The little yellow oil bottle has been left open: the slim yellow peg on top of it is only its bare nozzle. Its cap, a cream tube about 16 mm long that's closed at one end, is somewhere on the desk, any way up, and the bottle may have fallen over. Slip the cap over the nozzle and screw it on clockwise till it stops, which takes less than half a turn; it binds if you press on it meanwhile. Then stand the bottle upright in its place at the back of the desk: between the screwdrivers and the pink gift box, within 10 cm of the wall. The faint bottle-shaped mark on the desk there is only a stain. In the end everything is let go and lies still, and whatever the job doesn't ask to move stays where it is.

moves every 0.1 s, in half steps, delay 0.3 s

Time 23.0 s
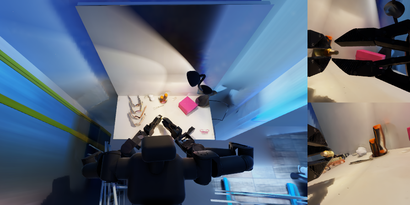C566 R509781338438524575491593463029e622732263 L505783345562510578512597479014e393768253

R582466459518494476500 L545492550461472452490
R595464470528488461500 L548494555460470446490
R599462482539484448500 L546494558462468444490
R602462491543484445500 L540504560464468443490
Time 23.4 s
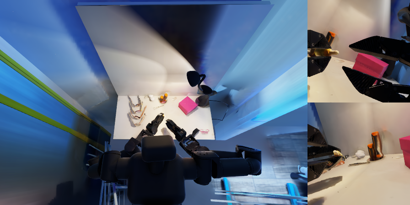C566 R520775331438523575499596470029e625718256 L511783352554514583537585462014e406775252

R602464497543484445500 L540508560466468443490
R593466504544484443500 L533516561468466443490
R581470508545484445500e476430486 L533518561470466441490e600498518
R563478507537488454500e483454496 L526530560475468448490e547498563
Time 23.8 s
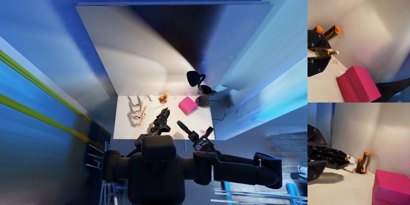C566 R540766329437523574538592503029e625692245 L520783364541517590575550456014e431783250

R549486505530488459500 L525524566484474459490
R531490505523492471500 L522522558491484473490
R523492506516496480500 L517524550494490483490e500492574
R508498501507496491500 L512526537497494492490e492492559
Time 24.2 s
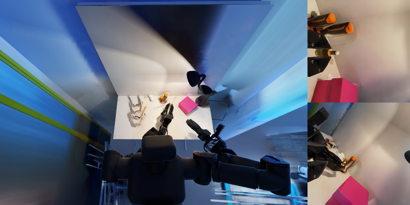C566 R553761330437524574565568533029e621680242 L526789376527522594595508471014e446783256

L505520530
L504514516
R496496500 L503512508e485494530
R496496498 L502508504e477494535
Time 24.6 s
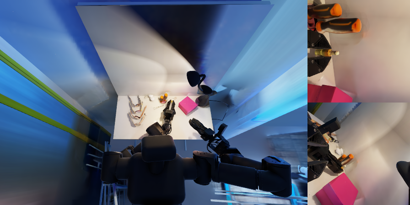C566 R556760331438525575571560538029e620679241 L529794383524522595597500475014e446782267

R498498498 L499508506
R498498500 L498508504
L500508502e484494524
L500504500e484494524
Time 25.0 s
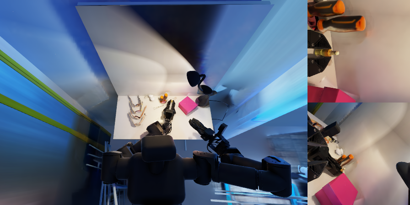C566 R556760331438524574570559539029e620679241 L529796384524522595597500475014e444781272

hold
hold
hold
hold
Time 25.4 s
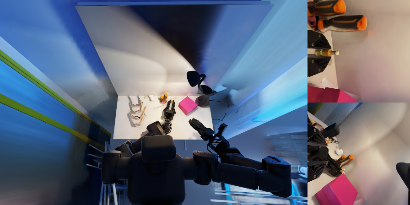C566 R556760331438524574570559539029e620679241 L529797384524522595597500475014e442780275

hold
L498502500500500500514
L500502500500500500514
L500502500500500500511
L502500500500500500505
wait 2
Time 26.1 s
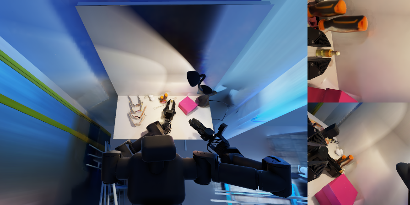C566 R556760331438524574570559539029e620679241 L529797384524522595597500475025e442780275

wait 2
L493494475
L486488447
L479470412
L472454390e435508458
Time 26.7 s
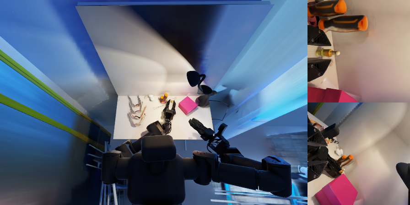C566 R556760331438524574570559539029e620679241 L529796383524522595597500476027e440781273

L479454412e447502475
L488464441
L491476467
L496484478
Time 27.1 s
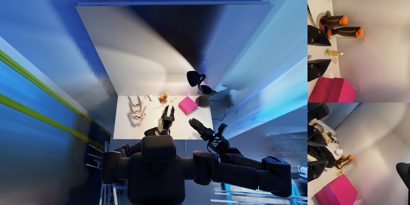C566 R556760331438524574570559539029e620679241 L524788365524522595597500476027e433782267

L497494490
L499498494e495498507
Le495498507
hold
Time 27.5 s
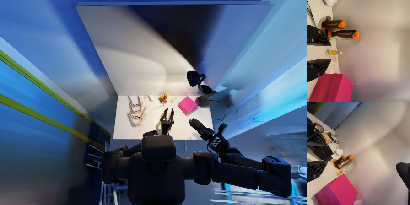C566 R556760331438524574570559539029e620679241 L523784361524522595597500475027e429782266

hold
hold
hold
hold
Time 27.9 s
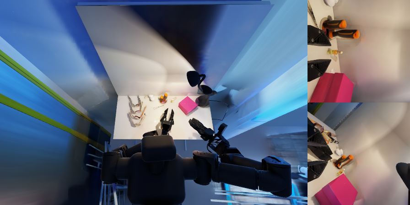C566 R556760331438524574570559539029e620679241 L523785360524522595597500475027e429782266

hold
hold
hold
hold
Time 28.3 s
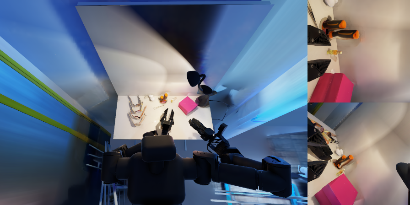C566 R556760331438524574570559539029e620679241 L523785360524522595597500475027e429782266

hold
hold
hold
hold
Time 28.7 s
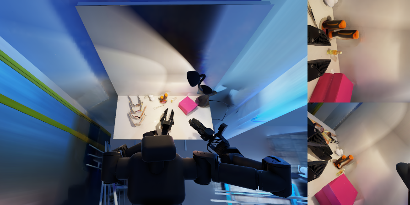C566 R556760331438524574570559539029e620679241 L523785360524522595597500475027e429782266

done
